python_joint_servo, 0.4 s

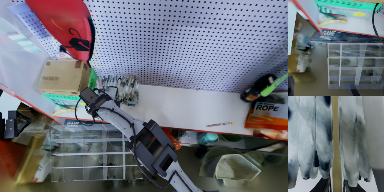R joints 46 142 119 -50 25 50, 432 112 28, 50 -9 -86, -16 -99 1, 18. L joints 34 84 103 -87 15 31, 266 358 297, 45 -1 -89, 0 -100 1, 98. Camera 108 -30 706, 48 -2 -88, -5 -100 0
right.servo_j([0.795, 2.470, 2.081, -0.866, 0.433, 0.880])
right.gripper.move(0.018)
left.servo_j([0.600, 1.463, 1.804, -1.525, 0.267, 0.542])
left.gripper.move(0.098)

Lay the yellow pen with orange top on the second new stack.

right.servo_j([0.794, 2.465, 2.083, -0.868, 0.427, 0.880])
right.gripper.move(0.009)
